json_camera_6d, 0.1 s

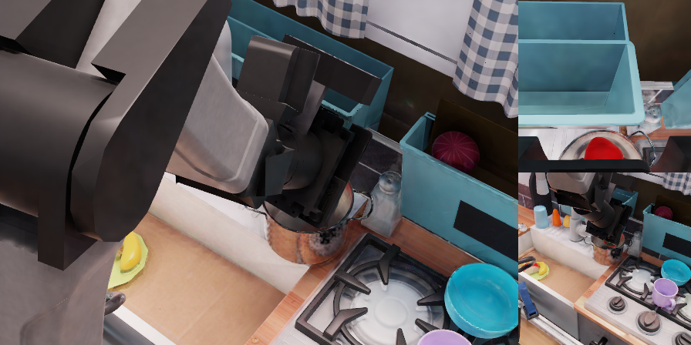R 54 26 795, 44 1 90, 79 46 -40, 41. Camera 673, 0 -64 -77
{"arm": {"position": [0.054, 0.026, 0.795], "rotation": [0.415, -0.887, -0.200, 0.794, 0.461, -0.397], "gripper": 0.041}}

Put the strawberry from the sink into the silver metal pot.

{"arm": {"position": [0.053, 0.027, 0.795], "rotation": [0.415, -0.888, -0.198, 0.793, 0.460, -0.399], "gripper": 0.036}}
